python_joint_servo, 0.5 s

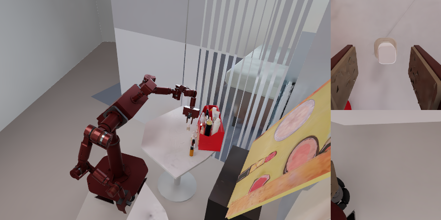R joints 119 -76 -87 -77 19 54 -9, 346 -403 -326, 15 1 -99, 1 -100 -1, 74. L joints -29 54 -24 -91 -87 94 43, 641 336 94, -4 -25 -97, -99 10 1, 36. Base. Camera 980 -1237 1321, -28 78 -56, 94 34 0
right.servo_j([2.080, -1.320, -1.514, -1.351, 0.333, 0.936, -0.157])
right.gripper.move(0.074)
left.servo_j([-0.511, 0.944, -0.425, -1.593, -1.526, 1.644, 0.751])
left.gripper.move(0.036)
base.move(0.000, 0.000, 0.000)

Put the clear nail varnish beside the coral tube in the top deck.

left.servo_j([-0.448, 0.936, -0.406, -1.617, -1.468, 1.580, 0.730])
left.gripper.move(0.029)
